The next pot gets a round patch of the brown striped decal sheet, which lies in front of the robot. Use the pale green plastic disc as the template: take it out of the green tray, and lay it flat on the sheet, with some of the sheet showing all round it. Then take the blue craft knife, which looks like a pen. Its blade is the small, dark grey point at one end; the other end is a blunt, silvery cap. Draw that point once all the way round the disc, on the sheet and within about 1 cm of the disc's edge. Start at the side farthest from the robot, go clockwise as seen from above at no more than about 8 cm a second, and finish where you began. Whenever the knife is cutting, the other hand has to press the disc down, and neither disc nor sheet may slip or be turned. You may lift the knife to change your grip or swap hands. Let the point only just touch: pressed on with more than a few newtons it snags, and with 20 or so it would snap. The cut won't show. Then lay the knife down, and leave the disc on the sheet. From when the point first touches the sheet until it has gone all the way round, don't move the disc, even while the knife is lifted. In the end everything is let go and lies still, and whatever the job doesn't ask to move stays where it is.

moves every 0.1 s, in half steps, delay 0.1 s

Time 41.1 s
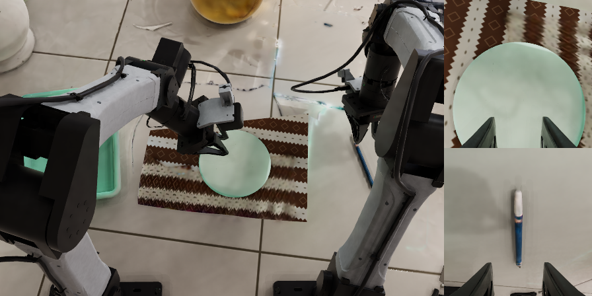C567 R574668328509590457598500522038 L503667322567573488496487401034

L505472525520524466500
L505476523517518472500
L501482522513514475500
L499486522511512477500
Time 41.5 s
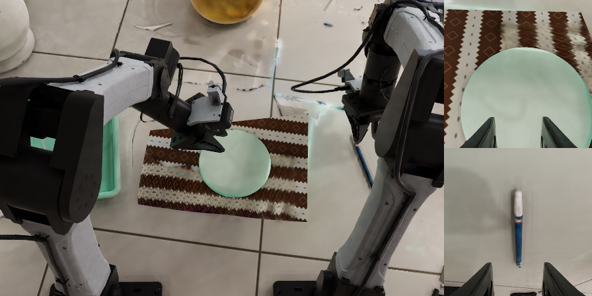C567 R574668328509590457598500522038 L502667324575564482482493402034

L499486524513512477500
L499486524513510477500
L501482522510508481500
L504478521510504485500
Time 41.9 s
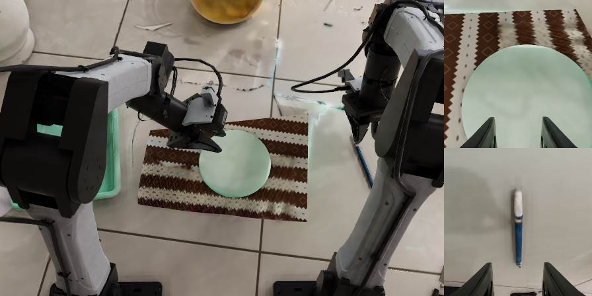C567 R574668328509590457598500522038 L502669324577560479477495403034

L504474521510502487500
L504474519507498489500
L504476519505498489500
L502476518505498491500
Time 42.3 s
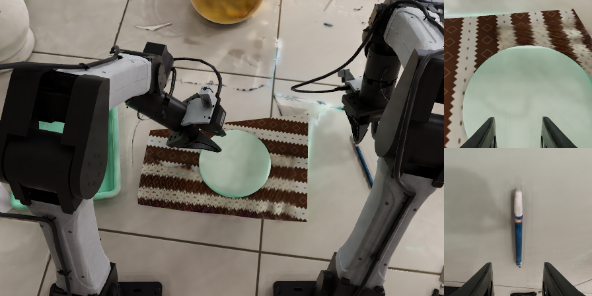C567 R574668328509590457598500522038 L502669325578559478475498403034

L502480516505498493500
L501488508
L502494502
L500496502
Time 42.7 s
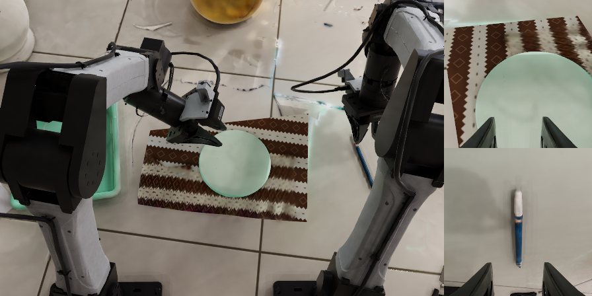C567 R574668328509590457598500522038 L502666327580556480476500403034

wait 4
R500506500
R500512500
R500514500
R500518496
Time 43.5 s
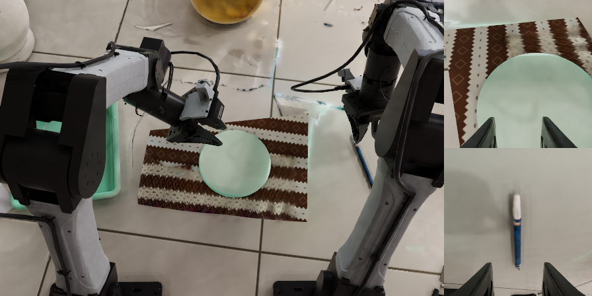C567 R574669329509591459598500522038 L502666327580556480476500403034

R499522494
R499522492
R499524488
R498526486494500501500
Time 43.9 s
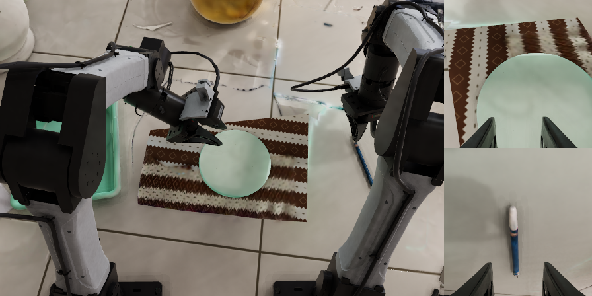C567 R575671331510591460598499522038 L502666327580556480476500403034

R498524486494500501500
R498524484494500501500
R498524486494500501500
R498524484494500501500
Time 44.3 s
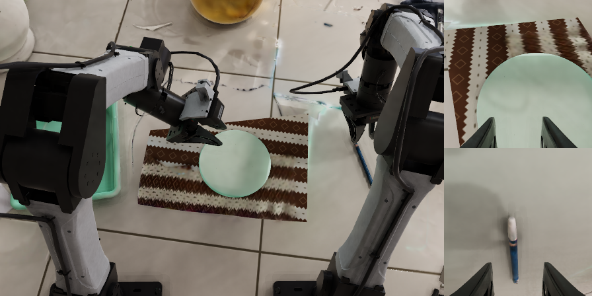C567 R575673331510591460598499521038 L502666327580556480476500403034

R498526484494500501500
R498526484494500501500
R498526484494500501500
R498526482492500501500
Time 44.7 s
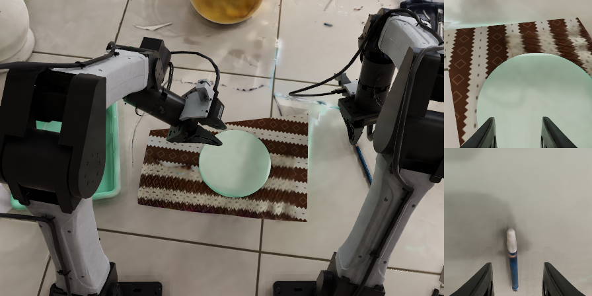C567 R575676331510591461598499521038 L502666327580556480476500403034

R496526481492500501500
R498526484494500501500
R498526484494500501500
R498526482494500501500
